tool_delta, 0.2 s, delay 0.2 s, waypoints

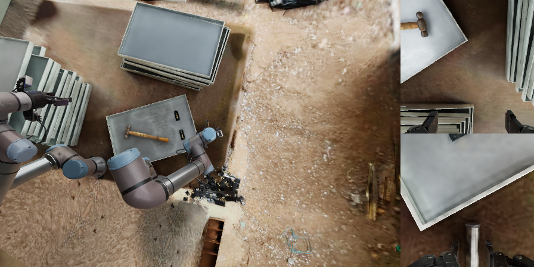R 52 1191 118, 1 100 0, 22 0 98, 38. L -693 801 296, 13 89 43, -96 0 29, 88. Camera 1211, 0 99 13, 100 0 0

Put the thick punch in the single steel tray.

R501500502500500500462
